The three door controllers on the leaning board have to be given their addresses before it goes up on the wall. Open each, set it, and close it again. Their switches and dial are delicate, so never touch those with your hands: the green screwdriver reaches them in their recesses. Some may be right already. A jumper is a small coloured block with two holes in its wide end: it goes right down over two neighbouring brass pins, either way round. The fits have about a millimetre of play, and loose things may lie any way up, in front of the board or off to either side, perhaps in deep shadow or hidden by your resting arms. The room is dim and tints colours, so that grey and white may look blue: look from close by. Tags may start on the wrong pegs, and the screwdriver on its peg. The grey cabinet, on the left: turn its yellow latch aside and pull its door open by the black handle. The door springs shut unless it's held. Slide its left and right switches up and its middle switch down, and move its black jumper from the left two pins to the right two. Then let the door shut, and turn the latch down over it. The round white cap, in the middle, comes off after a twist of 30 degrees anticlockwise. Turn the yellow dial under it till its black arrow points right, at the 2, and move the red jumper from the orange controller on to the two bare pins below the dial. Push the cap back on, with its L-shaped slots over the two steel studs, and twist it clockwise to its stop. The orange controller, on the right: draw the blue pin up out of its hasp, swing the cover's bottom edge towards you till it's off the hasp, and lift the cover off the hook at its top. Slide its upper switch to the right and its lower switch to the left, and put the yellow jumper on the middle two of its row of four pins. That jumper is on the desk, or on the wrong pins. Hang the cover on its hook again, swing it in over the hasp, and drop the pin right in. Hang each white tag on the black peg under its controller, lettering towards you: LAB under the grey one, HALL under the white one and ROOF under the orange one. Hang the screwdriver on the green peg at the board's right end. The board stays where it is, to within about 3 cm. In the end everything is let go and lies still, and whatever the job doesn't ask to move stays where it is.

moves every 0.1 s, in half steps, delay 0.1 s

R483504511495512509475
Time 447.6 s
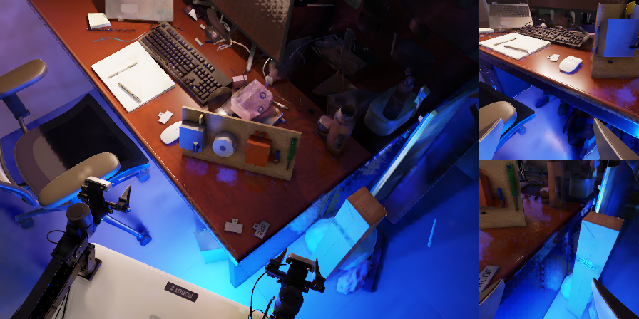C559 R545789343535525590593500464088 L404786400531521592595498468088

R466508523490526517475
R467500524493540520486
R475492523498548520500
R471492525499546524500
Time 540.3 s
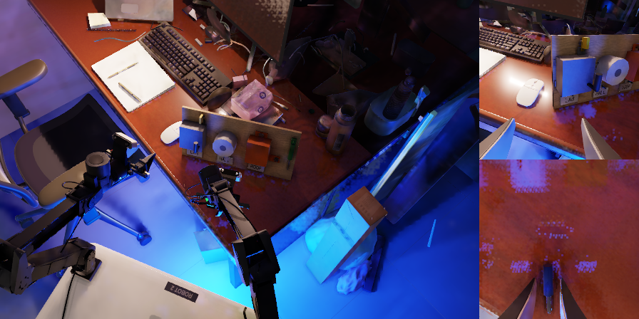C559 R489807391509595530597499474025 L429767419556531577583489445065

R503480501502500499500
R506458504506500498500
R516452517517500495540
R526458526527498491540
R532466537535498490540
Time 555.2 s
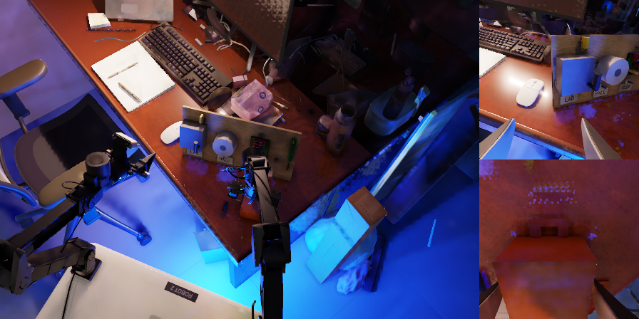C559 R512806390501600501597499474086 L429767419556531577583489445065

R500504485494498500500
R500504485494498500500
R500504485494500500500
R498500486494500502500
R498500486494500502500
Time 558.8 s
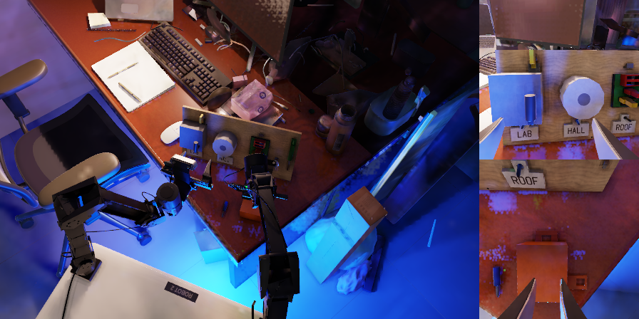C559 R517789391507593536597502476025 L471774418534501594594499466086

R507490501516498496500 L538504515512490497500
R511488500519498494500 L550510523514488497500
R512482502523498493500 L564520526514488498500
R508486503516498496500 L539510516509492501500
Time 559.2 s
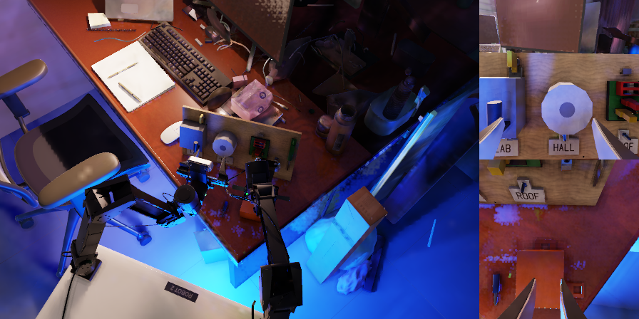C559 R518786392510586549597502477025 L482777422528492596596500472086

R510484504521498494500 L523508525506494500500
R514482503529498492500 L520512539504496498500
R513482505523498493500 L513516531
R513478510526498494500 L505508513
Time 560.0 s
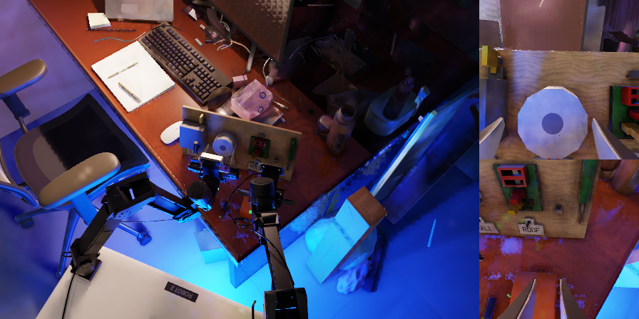C559 R523779393514563577598503479025 L485779428524489596597499475086

R515472511534498493500 L504504498
R513476510527498493500 L503504497
R507484506516498496500 L503504497
R506488504514498497500 L504502498
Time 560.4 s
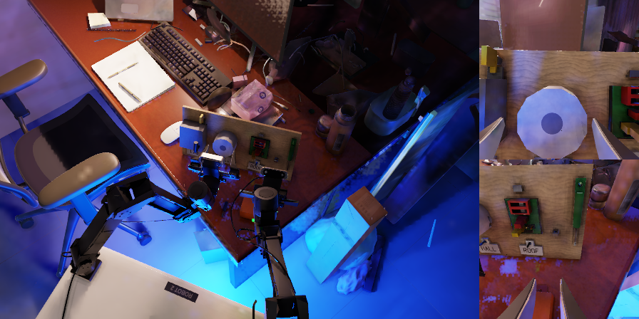C559 R525775395516547587598503481025 L485779428525489596597499475086

R510488503516498496500 L502502499
R510486503519498494500
R509484505519498494500
R502488504514498497500
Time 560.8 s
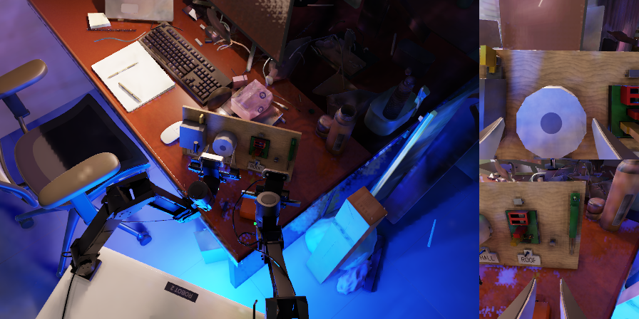C559 R527773395517537591598502480025 L486779428525489596597499475086

R501494502506498500500
hold
hold
R498504501
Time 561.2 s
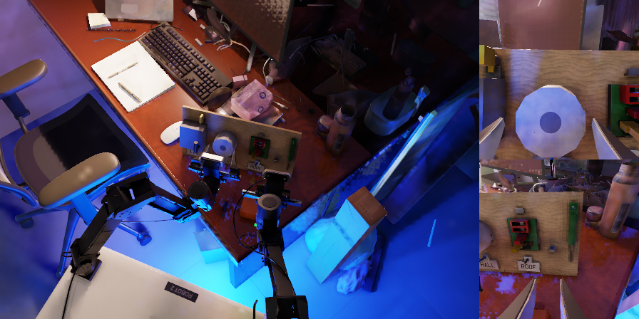C559 R527772396517534592598502481025 L486779428525490596597500475086

R498504501
hold
hold
hold
hold
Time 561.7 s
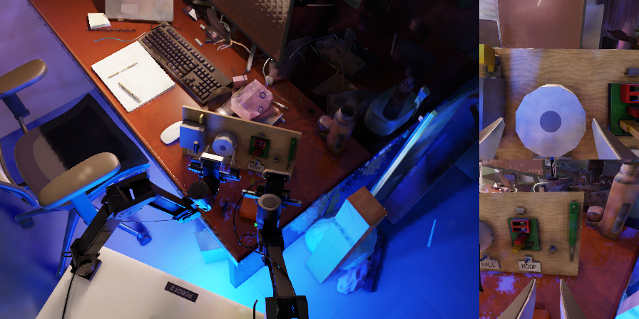C559 R527772396517534592598503481025 L486779428525490596597500474086

L504504509
L506506519
L508508520
L503508514
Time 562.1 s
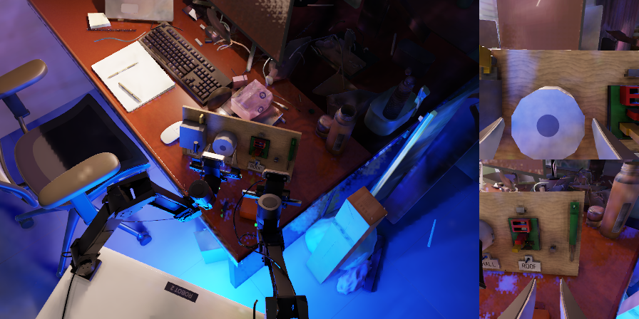C559 R527772396517534592598502481025 L487779430526489596597500474086

L505508511
L505508513
L507510517
L505508517
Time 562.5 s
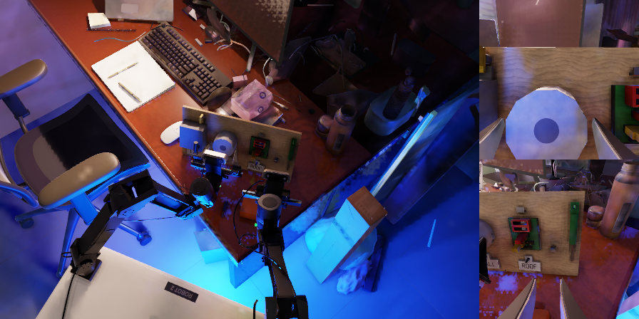C559 R527772396517535592598502481025 L487780432526489596597501474086

L504508516
L504506509
L502506504
hold
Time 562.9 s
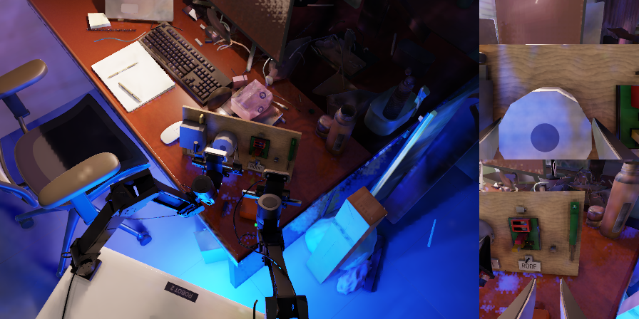C559 R527772396517535592598502481025 L488781434526490596597501474086

hold
hold
hold
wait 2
L501498502499500498460
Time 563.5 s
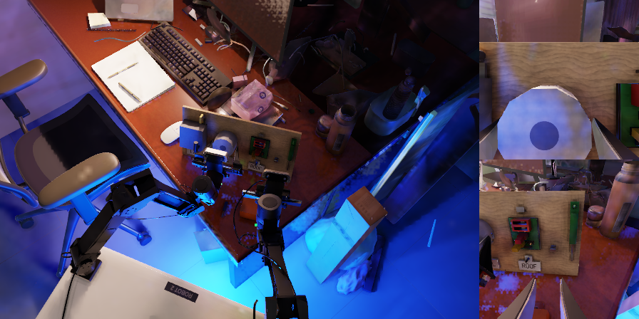C559 R527772396517535592598502481025 L488781434526490596597500474086

L501498502499500498460
L500500500500500500460
L500500500500500500460
L500500500500500500460
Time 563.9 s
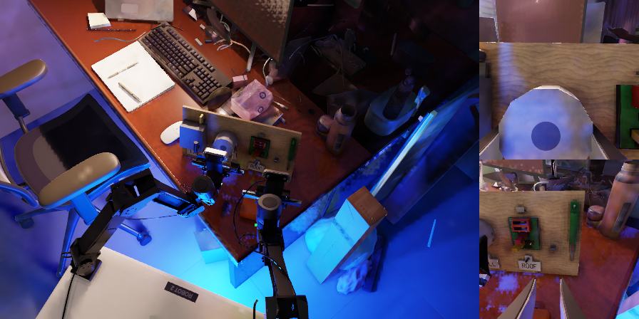C559 R527772396517535592598502481025 L488781434525490596597499474071

L500500500500500500460
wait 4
L500500500497496486490
L500500500491490471490
L500500500489486461490
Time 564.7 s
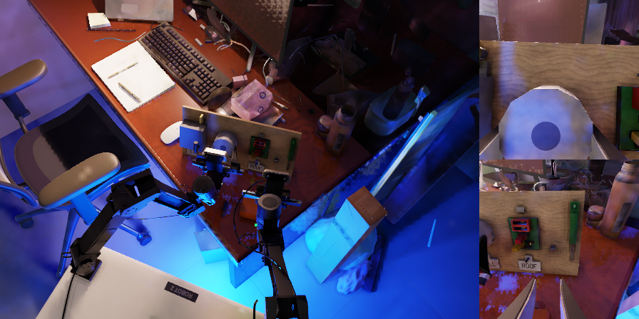C559 R527772396517535592598502481025 L488781434520490597597488478071

L498502501488486460490
L498500501489488461490
L498500501489486461490
L498502501488486460490
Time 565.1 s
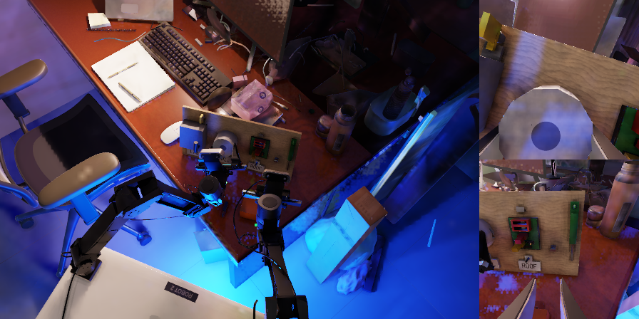C559 R527772396517535592598502481025 L488781434511493599593467487071

L498502501488486460490
L500502500492492475490
L500500500497496488490
L499498492500500500490
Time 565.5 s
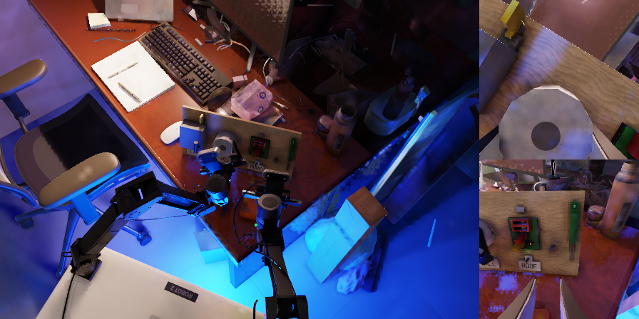C559 R527772396517535592598502481025 L488781434504496600587451494071

L496496484502502504490
L490492476502500506490
L490490470500500506490
L489488463
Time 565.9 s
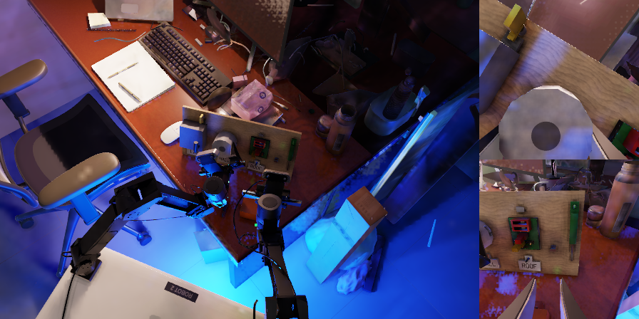C559 R527772396517535592598502481025 L487781431506496600588453493071

L491482467
L491480471
L491482478
L490486480
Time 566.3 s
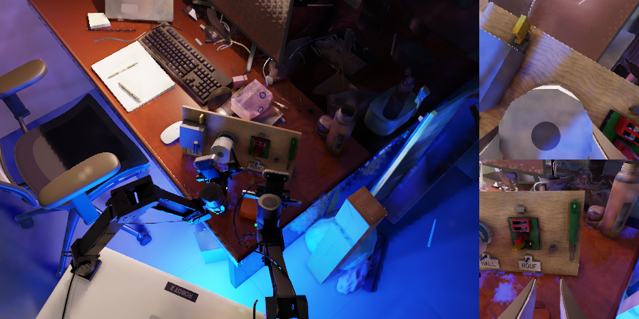C559 R527772396517535592598502481025 L485780426506496600588454493071

L491486482
L493486483
L493486483
L493486483
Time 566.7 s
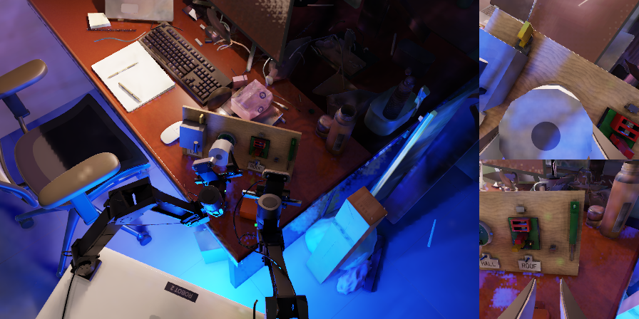C559 R527772396517535592598502481025 L485779423506496600588454493071

L494488490
L496490495
L495492498
L495492498
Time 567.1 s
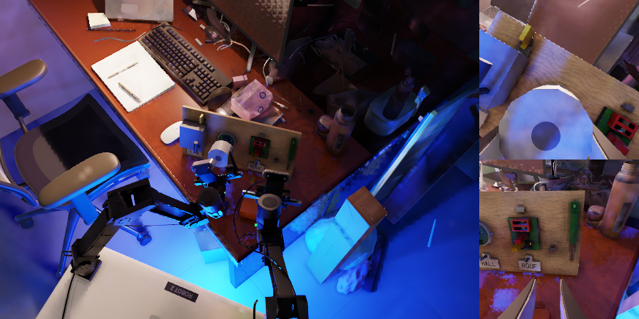C559 R527772396517535592598502481025 L484778422506496600588453493071

L497492497
L497492497
L497492497
L497492497
L497492497
L497492499
L497494499
L499496498
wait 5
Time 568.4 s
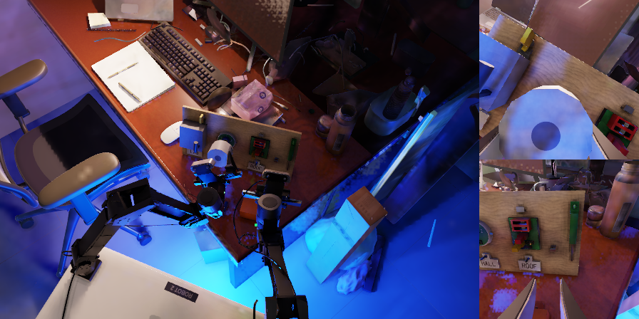C559 R527772396517535592598502481025 L484777422505496600588453493071

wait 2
R486506519499502498500 L477494481500508504490
R474512537499504498500 L456488462499518507490
R468510548501508497500 L451480453499524507490
R481498534504508498500 L472486468499518503490
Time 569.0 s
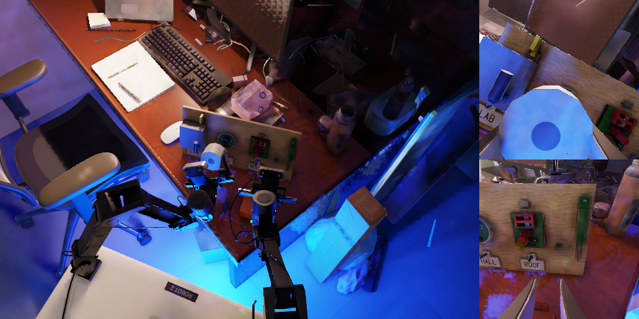C559 R522776401518537591598500481025 L476775416513497599590458487071

R479498539504508500500 L469492476498520505490
R472504553504510500500 L455498475496528510490
R468506548502508499500 L457496479497526508490
R471508551502508499500 L459500489497528510490
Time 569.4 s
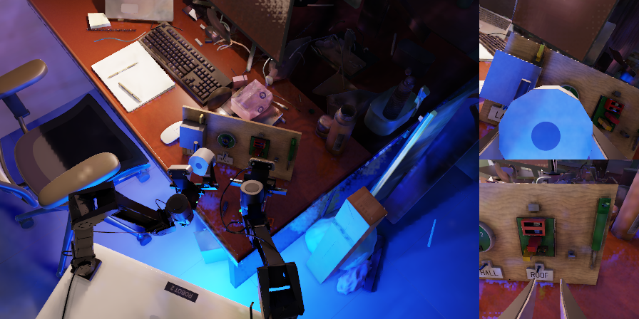C559 R517778409521537590597499477025 L468772411527499596589461475071

R472508559502510499500 L453508495497532514490
R479510543502508499500 L463506500496526510490
R495506535503506501500 L464510506496530510490
R507504538 L455516512493536516490
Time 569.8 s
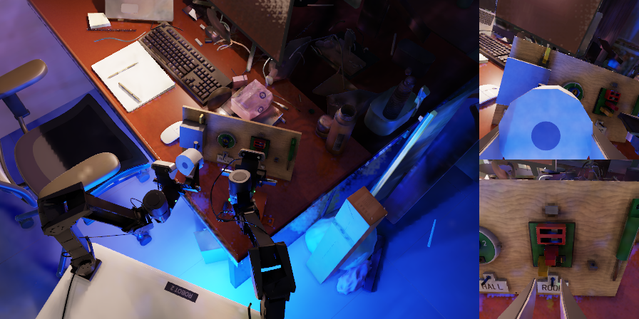C559 R513781418525537590597498474025 L460772411543503590585466460071

R507502527 L444518521494540517490
R503496512 L448522521494544517490
R500490504 L454528530492544518490
R500490504 L456528535492544518490
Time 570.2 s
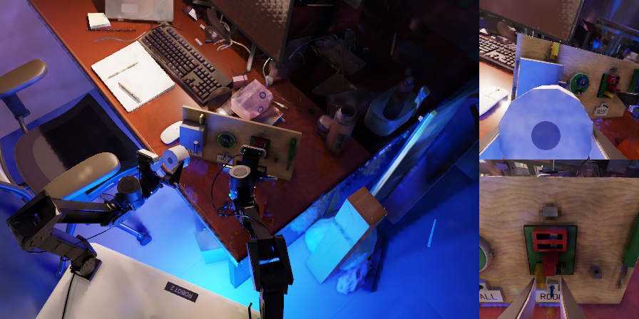C559 R514782421526537589596498473025 L447774417562511578577472443071

R499490503 L478520520496532512490
R499492503 L485518528497528510490
R499492503 L484522545497528510490
R499492503 L475524556496526510490
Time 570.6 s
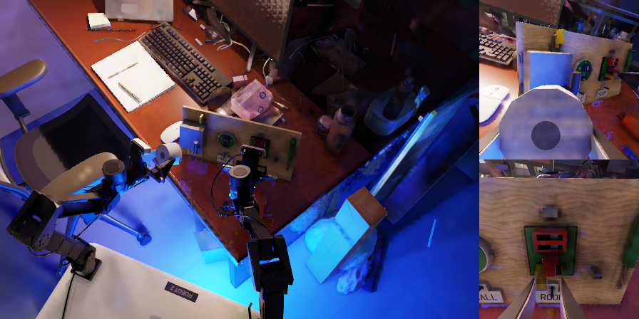C559 R514782421526537589596498473025 L441778425573518566568476431071

R499492503 L485522543497524508490
R499492503 L493520535498520505490
R499492503 L495518530498516505490
R499494503 L495514526500512504490
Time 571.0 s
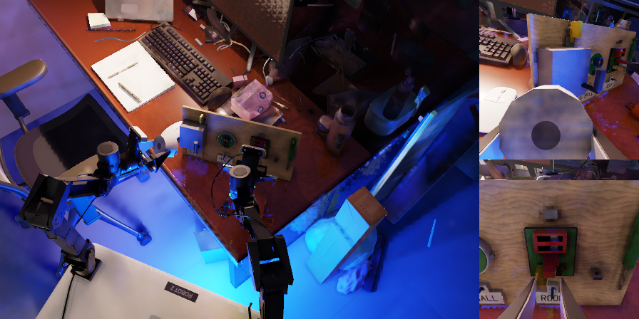C559 R514782421526536590596498473025 L439781433580522556560477423071

R500496500 L495512519499510503490
L497512514496508502490
L497510514496506502490
L497510514498506501490
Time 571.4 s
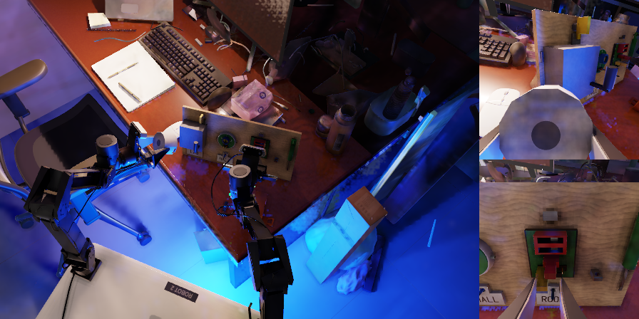C559 R514781421526536590596499473025 L438783436582523553557478421071

L497510514499506503490
L497510514499506503490
L499506509
L499508503
